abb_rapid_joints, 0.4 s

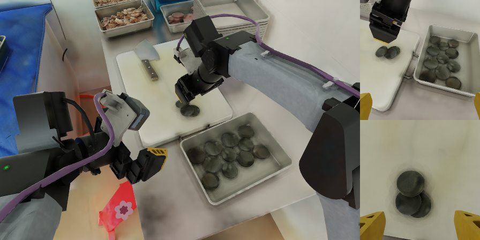R joints 32 129 118 -50 0 -5, 472 61 125, 42 25 -87, 59 -81 5, 61. L joints 14 54 46 -42 51 42, 254 158 218, 57 -67 -48, -75 -66 2, 93. Camera 27 81 593, 58 3 -81, 3 -100 -1
T_ROB_R: MoveAbsJ [31.5,129.2,118.4,-50.1,0.0,-5.3], vmax, fine, tool0;
T_ROB_R: g_MoveTo 60.8;
T_ROB_L: MoveAbsJ [13.6,54.0,46.1,-42.2,51.4,41.6], vmax, fine, tool0;
T_ROB_L: g_MoveTo 93.0;

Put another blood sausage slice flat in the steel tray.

T_ROB_R: MoveAbsJ [33.7,140.4,132.2,-55.7,2.4,2.7], vmax, fine, tool0;
T_ROB_R: g_MoveTo 62.1;
